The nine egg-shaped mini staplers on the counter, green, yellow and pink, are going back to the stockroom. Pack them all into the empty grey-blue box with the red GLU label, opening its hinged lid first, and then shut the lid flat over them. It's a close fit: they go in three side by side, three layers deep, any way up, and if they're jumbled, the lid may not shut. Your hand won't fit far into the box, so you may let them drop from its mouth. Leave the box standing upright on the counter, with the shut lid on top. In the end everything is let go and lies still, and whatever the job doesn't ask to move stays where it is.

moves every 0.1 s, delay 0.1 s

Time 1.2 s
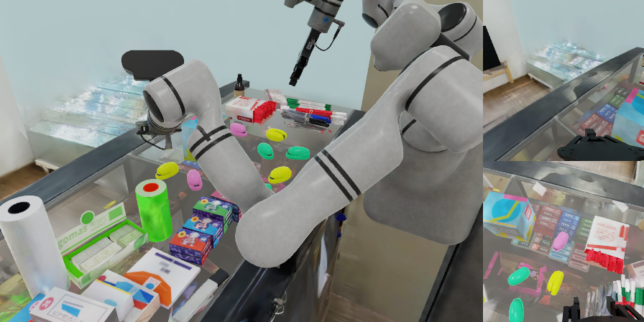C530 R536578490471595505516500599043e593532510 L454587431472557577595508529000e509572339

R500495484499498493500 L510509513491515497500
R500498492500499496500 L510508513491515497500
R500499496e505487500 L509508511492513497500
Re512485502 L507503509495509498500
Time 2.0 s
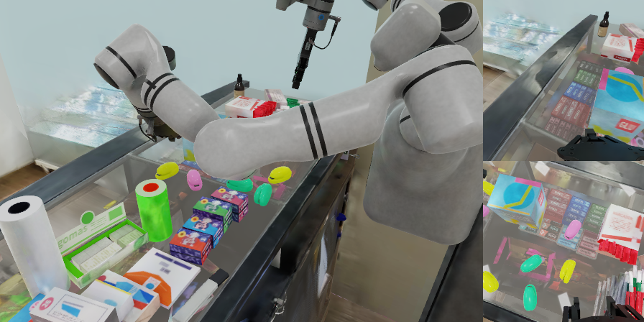C530 R537577484480598503514500599043e590521508 L461594439502573568600503494000e499554353

Re509488501 L504500505498504499500
R499497501 L504500504498504499500
L504503504497505499500
L503502504497504499500
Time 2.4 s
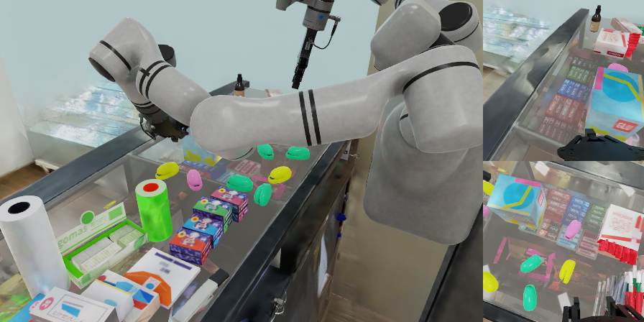C530 R537577484480598503514500599043e592519508 L463596441507576565599501487000e497550358

L502499503
Re504496500
Re504496500
hold
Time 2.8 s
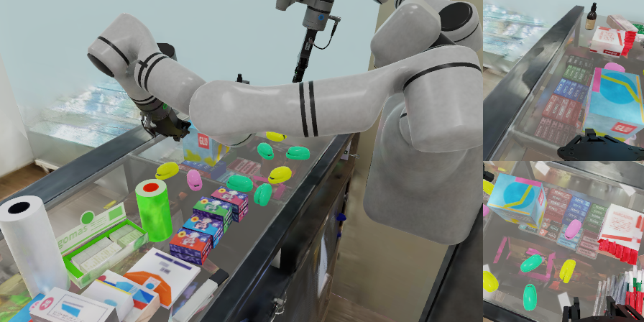C530 R537577484480598503514500599043e592518508 L464596442510577563599500484000e497547361

hold
hold
L502500504
L505500509500501499500
L506501512
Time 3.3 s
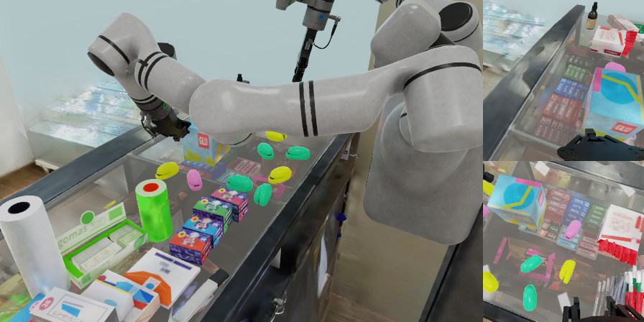C530 R537577484480598503514500599043e593518508 L464596442510577563599500485000e497547361

L505501511
L504496508
L503491506
L503487506
